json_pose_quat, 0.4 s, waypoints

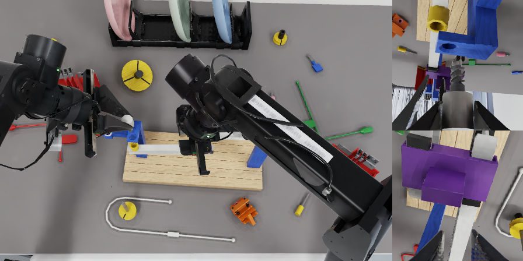R 277 5 193, 10 28 -96, -98 -13 -14, 20. L 293 113 244, 9 -72 -69, 99 16 -3, 20. Camera -5 9 853, 42 -4 -91, 0 -100 4
{"right": {"position": [0.277, 0.005, 0.193], "rotation": [0.140, -0.749, 0.645, 0.052], "gripper": 0.020}, "left": {"position": [0.293, 0.113, 0.244], "rotation": [0.292, 0.589, 0.704, -0.269], "gripper": 0.020}}

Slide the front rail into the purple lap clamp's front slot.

{"right": {"position": [0.281, 0.015, 0.199], "rotation": [0.203, -0.815, 0.543, 0.009], "gripper": 0.025}, "left": {"position": [0.286, 0.110, 0.234], "rotation": [0.279, 0.613, 0.694, -0.254], "gripper": 0.000}}
